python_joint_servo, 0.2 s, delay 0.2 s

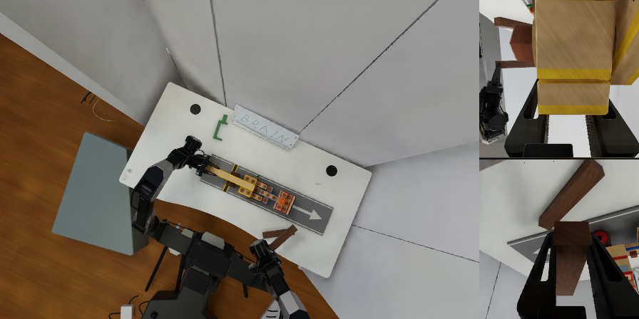R joints 51 77 -42 47 -19 -105, 137 -250 158, 22 -11 -97, 42 91 -1, 30. L joints -8 122 -70 16 -59 -107, 358 132 128, 0 -87 -49, 100 0 0, 31. Camera 330 -4 1430, 10 4 -99, 41 -91 0
right.servo_j([0.895, 1.337, -0.725, 0.819, -0.332, -1.829])
right.gripper.move(0.030)
left.servo_j([-0.143, 2.128, -1.213, 0.282, -1.026, -1.875])
left.gripper.move(0.031)

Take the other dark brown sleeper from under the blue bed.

right.servo_j([0.563, 1.294, -0.610, 0.708, -0.311, -1.847])
right.gripper.move(0.000)
left.gripper.move(0.000)
